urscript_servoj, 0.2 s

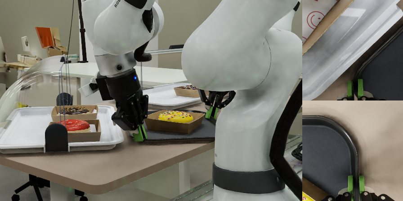R joints -8 2 59 -147 12 167 84, 320 -3 17, 11 27 -96, -65 -70 -28, 11. L joints -13 -21 10 -162 -20 136 6, 319 329 20, -14 -28 -95, 13 -96 26, 10. Camera -380 1171 299, 61 -77 -17, -79 -62 0
servoj([-0.1412, 0.0415, 1.0374, -2.5667, 0.2094, 2.9118, 1.4664]) # right
rq_move(222) # right
servoj([-0.2347, -0.3702, 0.1721, -2.8327, -0.3494, 2.3650, 0.1111]) # left
rq_move(225) # left

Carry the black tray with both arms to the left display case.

servoj([-0.1476, -0.0017, 1.0583, -2.5651, 0.3240, 2.8821, 1.3835]) # right
rq_move(178) # right
servoj([-0.2297, -0.3859, 0.1720, -2.8240, -0.3404, 2.3434, 0.1029]) # left
rq_move(177) # left
